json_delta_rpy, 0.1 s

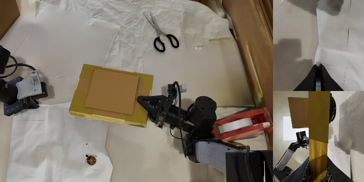R 322 -165 134, 51 85 -15, -8 -12 -99, 17. L 350 151 50, 2 -52 -85, -98 -17 9, 8. Camera 5 -12 857, 43 -18 -89, -8 -98 16

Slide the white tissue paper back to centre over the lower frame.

{"right": {"grip": 0.00}, "left": {"position": {"x": 1.9, "y": 0.1, "z": 0.2}, "rotation": {"roll": 0.0, "pitch": -0.2, "yaw": -0.1}, "grip": 0.00}}
